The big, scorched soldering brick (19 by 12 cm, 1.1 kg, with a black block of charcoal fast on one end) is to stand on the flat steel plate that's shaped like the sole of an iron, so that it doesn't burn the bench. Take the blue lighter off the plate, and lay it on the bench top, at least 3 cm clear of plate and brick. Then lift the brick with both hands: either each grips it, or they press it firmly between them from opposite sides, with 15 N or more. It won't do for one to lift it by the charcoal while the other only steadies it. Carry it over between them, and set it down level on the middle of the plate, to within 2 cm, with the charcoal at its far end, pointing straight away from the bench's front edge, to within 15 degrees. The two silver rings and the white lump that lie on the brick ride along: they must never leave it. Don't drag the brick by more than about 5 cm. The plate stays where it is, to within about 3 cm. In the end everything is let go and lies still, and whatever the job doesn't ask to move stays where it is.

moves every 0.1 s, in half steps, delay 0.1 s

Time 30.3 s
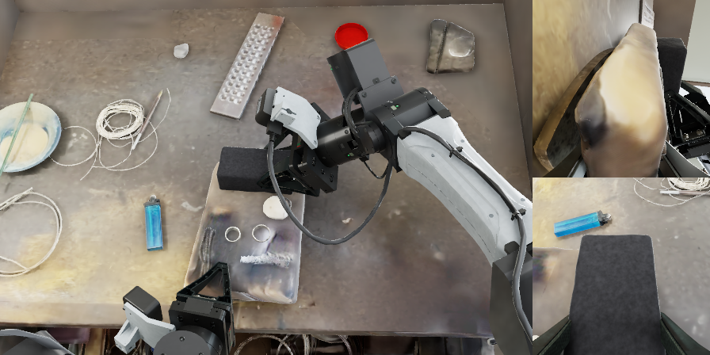C561 R480704368416554503511513599048 L468710332523530592504405530037

R500508500500500500490 L500500500500500500516
R500508498 L500498502503500505509
R503508496 L501492506506500509500
R503508496 L496492497506500509500
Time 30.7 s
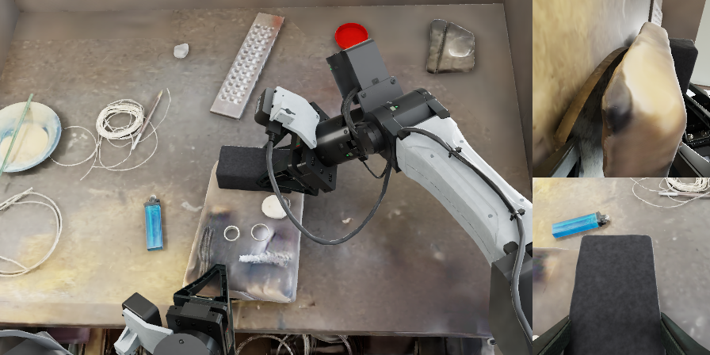C561 R480704369416554503511512599048 L468712330524533591500406534052

R503508496 L494490487506502509500
R503510494500500498490 L492486468504504509500
R503510494 L488478455505506507500
R504510489503498496490 L490460457507506505500
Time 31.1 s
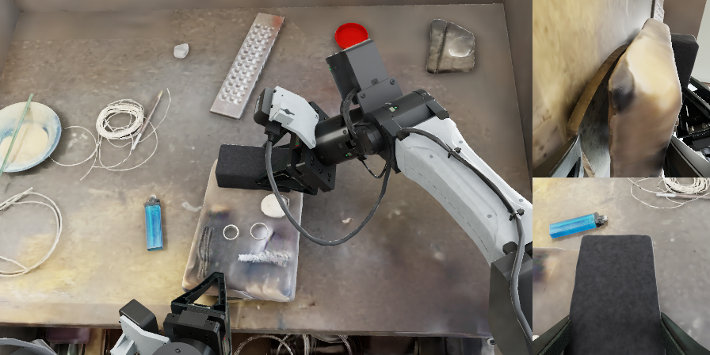C561 R479704369416553505512510599048 L467712326525534590503406535052

R503508482505498493490 L492444468509508504500
R504508480508498491490 L499424484512508500500
R506508481511500488490 L502416492515510499500
R505508483511500488490 L510410502515512499500
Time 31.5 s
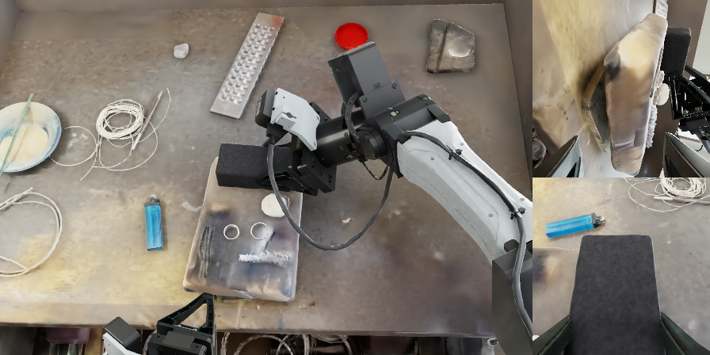C561 R479704369415552506511506599048 L464707319528537588506407537052

R503508482509500487490 L511410508515514499500
R505506485504500489490 L515416517515514497500
R505504485504500489490 L518418524517512495500
R507500487504500491522 L516440521515508499500
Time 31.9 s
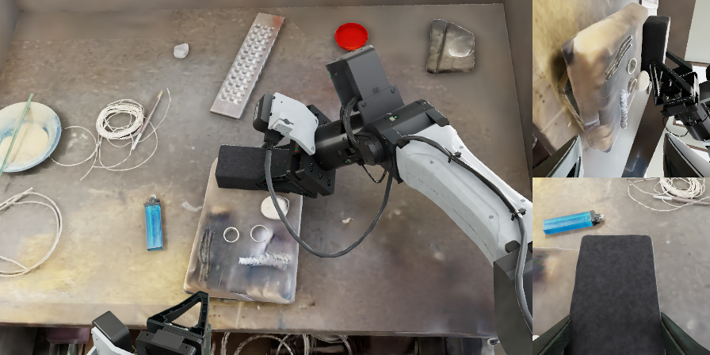C561 R479704369416554509512503599048 L464700317534537586508407537052

R506496489504500491522 L513452519514506501500
R506492491504498491518 L511456518514502501500
R505492493508498491500 L508458520512500500500
R515460499514496492500 L506458520512500500500
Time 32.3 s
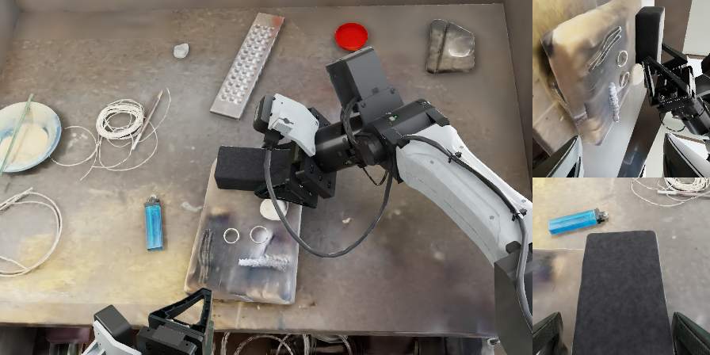C561 R480705367417555507513508599068 L465699317537537585509407536052

R525436499516496493500 L506456520515500499500
R530416502520496494500 L503466515512500500500
R523418507523496496500 L502478509508500500500
R523424507525494497500 L501484506
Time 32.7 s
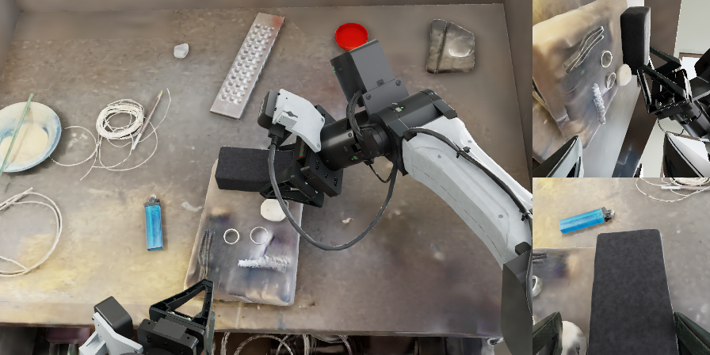C561 R482700366417556505514512598069 L466695319537534587509406533052

R528444503522494494500 L499490504
R532462504520494492500 L500494502
R531468506522494492500
R527468507524494492500
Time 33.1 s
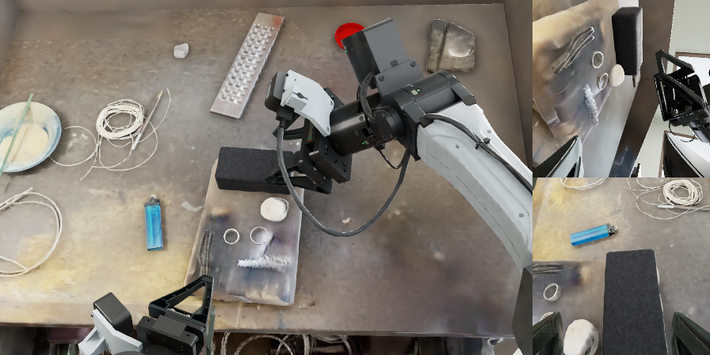C561 R484692366417555505514512598069 L466694320537532587509405531052

R524466505522494494500
R522468502522494494500
R522470504522494492500
R522472502522494492500
